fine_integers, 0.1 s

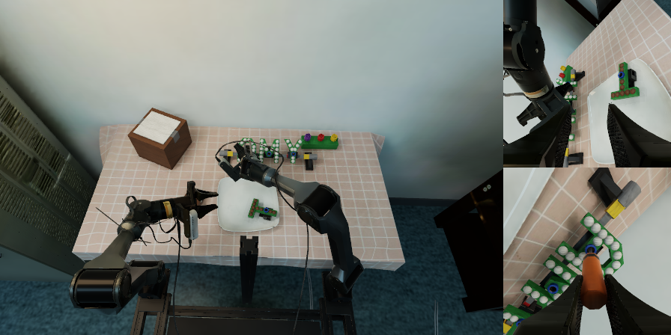R 436 3 131, 72 4 -69, 49 68 54, 20. L 205 109 208, 38 -87 -32, -64 0 -77, 34. Camera -190 -1 1019, 54 -1 -84, 1 -100 2
43603,304,13095,9282,21943,4439,1969,20494,10940,20806,12180,-21390,17564,3390

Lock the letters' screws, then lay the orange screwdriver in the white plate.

43424,480,13206,9282,21981,4528,0,20499,10931,20818,12205,-21362,17558,3456
